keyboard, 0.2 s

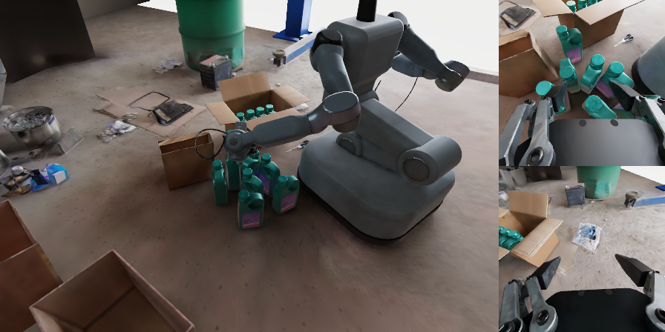R 567 744 1643, -62 59 51, 64 1 77, 101. L -27 797 943, 4 73 68, 100 1 -7, 76. Camera 1105, 0 68 73, 100 0 0

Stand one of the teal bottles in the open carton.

L> d8 f18 s33 k2 e3 x1
